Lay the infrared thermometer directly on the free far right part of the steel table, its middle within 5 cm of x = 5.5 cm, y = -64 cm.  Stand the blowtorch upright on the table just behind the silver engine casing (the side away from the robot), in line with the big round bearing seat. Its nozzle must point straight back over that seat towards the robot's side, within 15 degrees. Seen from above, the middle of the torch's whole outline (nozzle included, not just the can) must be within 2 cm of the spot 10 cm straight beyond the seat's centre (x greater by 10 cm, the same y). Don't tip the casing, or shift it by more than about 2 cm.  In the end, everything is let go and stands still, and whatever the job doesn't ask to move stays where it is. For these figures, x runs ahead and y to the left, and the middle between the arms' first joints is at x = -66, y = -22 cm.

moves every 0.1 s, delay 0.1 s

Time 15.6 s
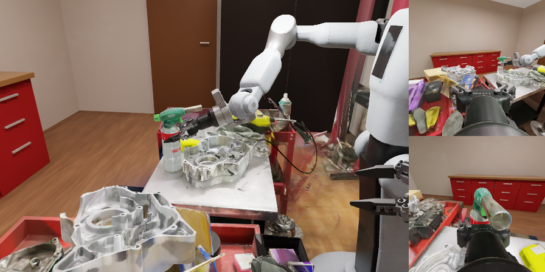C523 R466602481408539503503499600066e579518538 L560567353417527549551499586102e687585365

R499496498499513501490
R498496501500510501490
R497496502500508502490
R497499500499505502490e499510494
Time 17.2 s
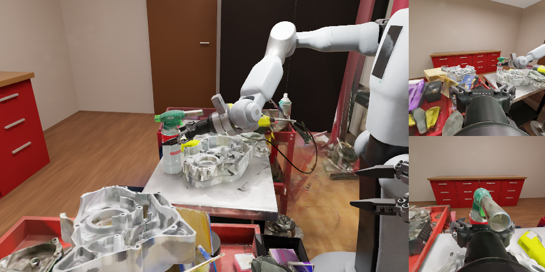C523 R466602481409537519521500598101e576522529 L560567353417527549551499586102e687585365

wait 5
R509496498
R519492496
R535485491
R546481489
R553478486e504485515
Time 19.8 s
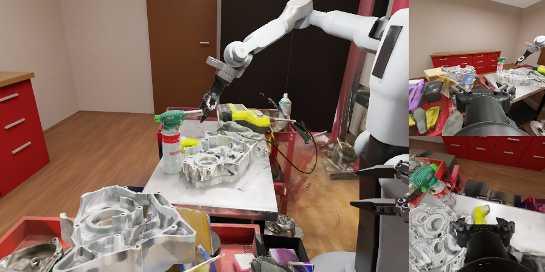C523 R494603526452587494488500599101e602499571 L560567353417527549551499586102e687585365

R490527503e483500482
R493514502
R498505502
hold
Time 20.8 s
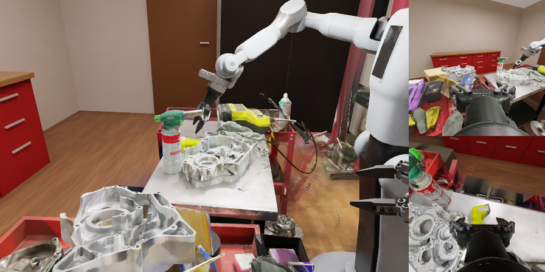C523 R488615527454588494487500599101e594504564 L560567353417527549551499586102e687585365

R483530502e482512478
R483529503
R486524503
R489519503
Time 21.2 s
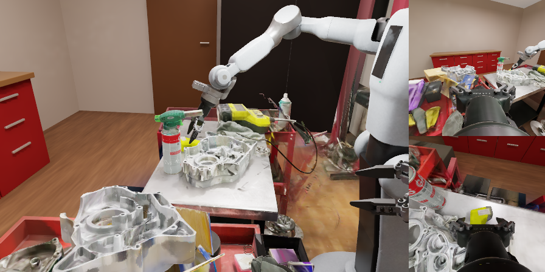C523 R482627527454589494488500599101e588509557 L560567353417527549551499586102e687585365

R491513502
R493510501e492501487
R496505501e494496490
R498500502
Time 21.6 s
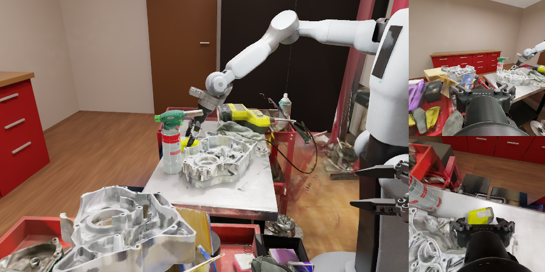C523 R480632527454589494488500599101e586513553 L560567353417527549551499586102e687585365

R497496501
R498497500
R499498500
hold
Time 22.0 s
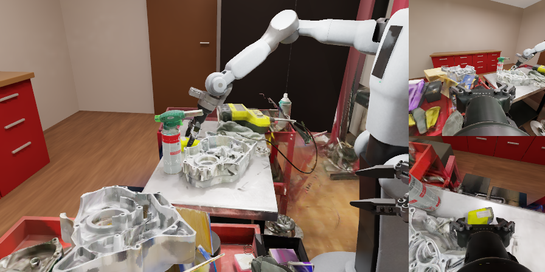C523 R479631527454589494488500599101e585512553 L560567353417527549551499586102e687585365

hold
hold
hold
R500500500500500500460
R500500500500500500460
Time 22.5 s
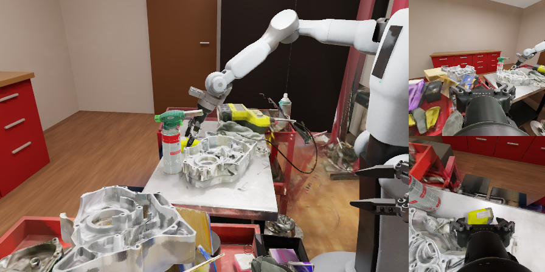C523 R479631527454588495488500599093e585512553 L560567353417527549551499586102e687585365

R500500500500500500460
R500500500500500500460
R500500500500500500460
R500500500500500500460
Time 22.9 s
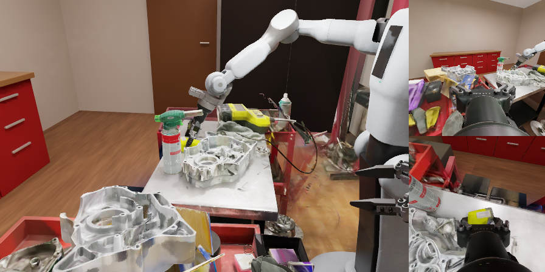C523 R479631528454588495488500599081e585512553 L560567353417527549551499586102e687585365

R497498507
R494496514
R490495524
R488496529
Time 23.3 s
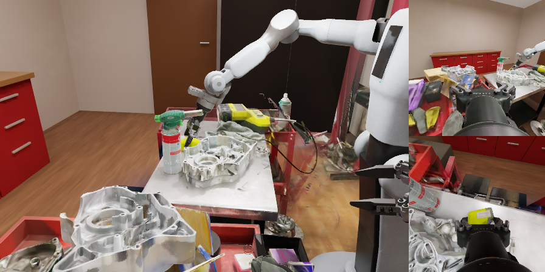C523 R478629531454589494487500599081e585512553 L560567353417527549551499586102e687585365

R490491528
R493487525e500490499
R495483519e500485498
R494480518
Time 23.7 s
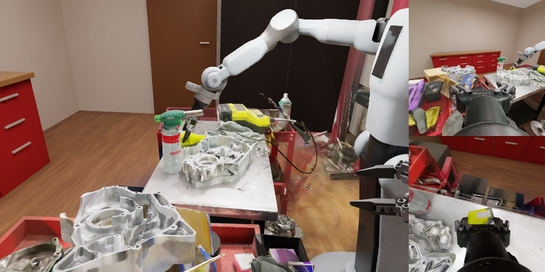C523 R476626541454589495488500599081e586511553 L560567353417527549551499586102e687585365

R496487508
R498495504
R499499502
R499499501
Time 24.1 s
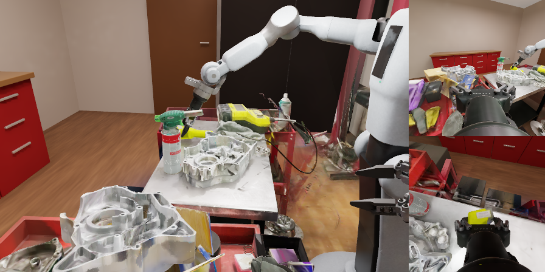C523 R475623543454588495488500599081e586509553 L560567353417527549551499586102e687585365

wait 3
R499499511500503500490
R498498522500506500490
R497497542500511501490
R497497554500515501490
R502499563500518500490
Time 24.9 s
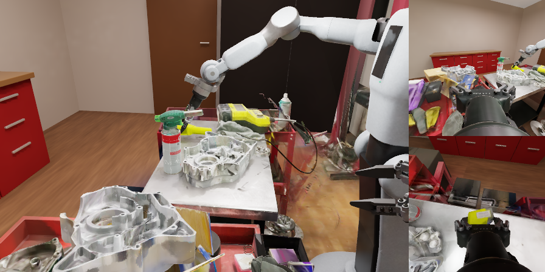C523 R474622557453588501502500600081e587510555 L560567353417527549551499586102e687585365

R505500565500518500490e505506509
R508502564500517500490e505506508
R510503563501517500490
R509509548500513500490
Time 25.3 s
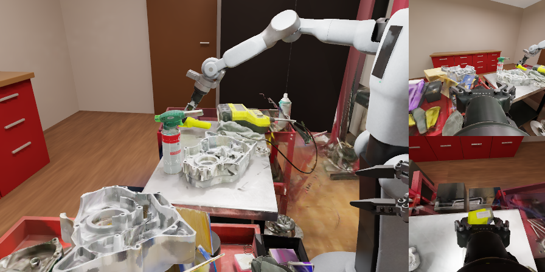C523 R476622582455588512526500596081e589513559 L560567353417527549551499586102e687585365

R506514534500508500490
R503518517500504500490
R501519508
R500515501
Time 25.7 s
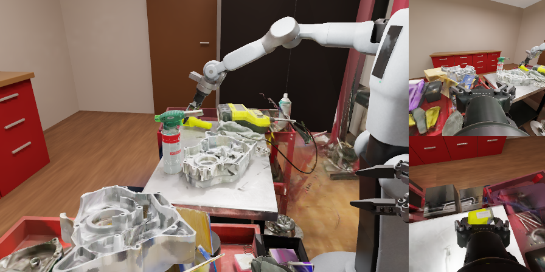C523 R479628592456588516534500594081e590519560 L560567353417527549551499586102e687585365

R499511501
R499505501
R499502500
hold
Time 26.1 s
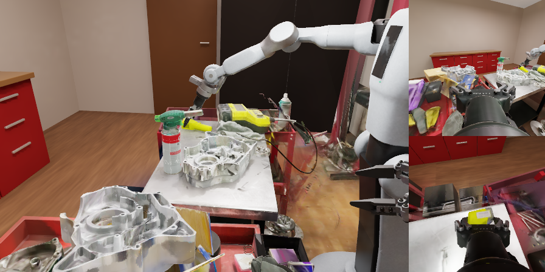C523 R479631592456588516534500594081e589522559 L560567353417527549551499586102e687585365

hold
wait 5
R500500499500500500521
R500500499500500500521
R500500499500500500519
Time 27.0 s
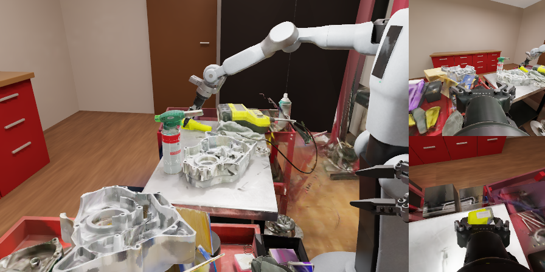C523 R478630592455588516534500594094e589522559 L560567353417527549551499586102e687585365

R501501500500500499507
hold
hold
hold
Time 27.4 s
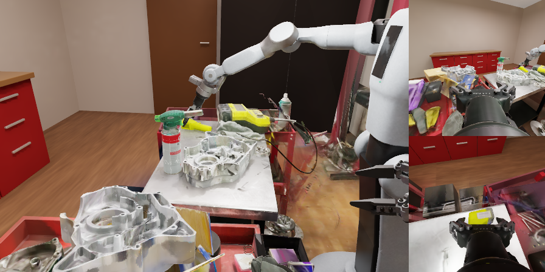C523 R478630592456588516534500594101e589521559 L560567353417527549551499586102e687585365

hold
R503492499
R505483499
R507464498
R509453497
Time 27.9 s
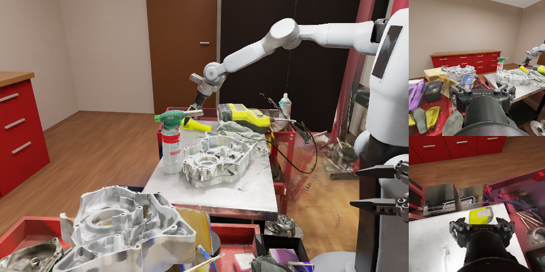C523 R481625591457589516534499594101e592515562 L560567353417527549551499586102e687585365

R510448494
R511450493
R510462494
R507472496
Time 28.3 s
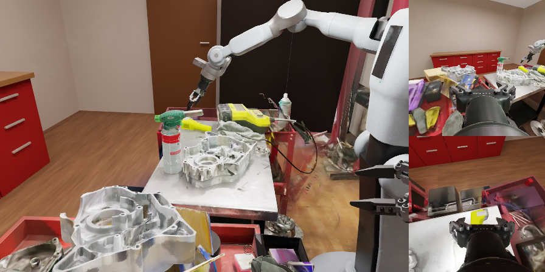C523 R484606590456588516534500594101e597501567 L560567353417527549551499586102e687585365

R504487498
R501494499
R501499500
hold
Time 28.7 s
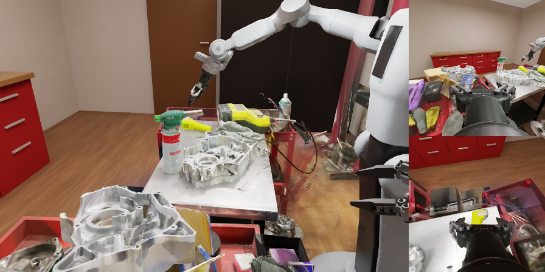C523 R485603589456588516533500594101e600497568 L560567353417527549551499586102e687585365

R500498501
R500498502
hold
hold
hold
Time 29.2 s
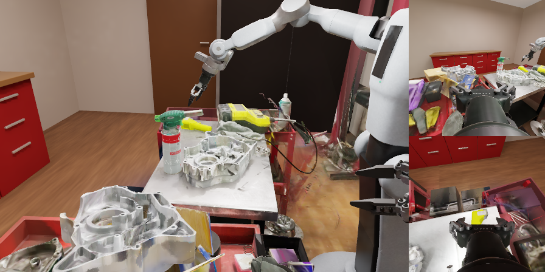C523 R485603589456588516534500594101e600497569 L560567353417527549551499586102e687585365

hold
hold
hold
hold
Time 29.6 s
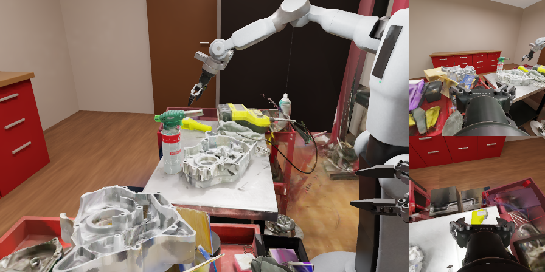C523 R485603589456588516534500594101e600497569 L560567353417527549551499586102e687585365

hold
hold
hold
hold
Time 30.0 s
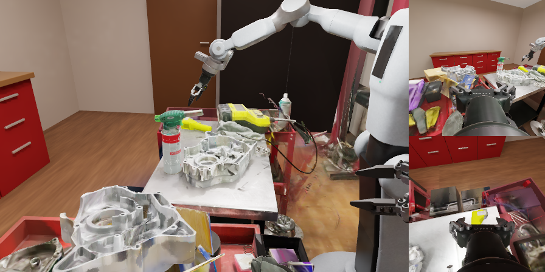C523 R486603589456588516534500594101e600497569 L560567353417527549551499586102e687585365

hold
hold
hold
hold
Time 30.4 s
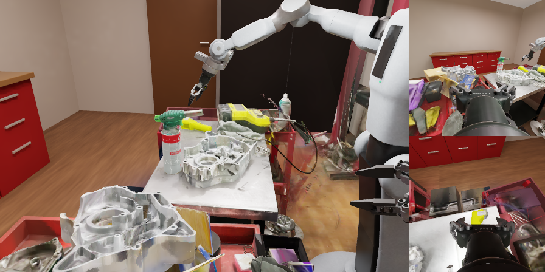C523 R486603589456588516534500594101e600497569 L560567353417527549551499586102e687585365

done
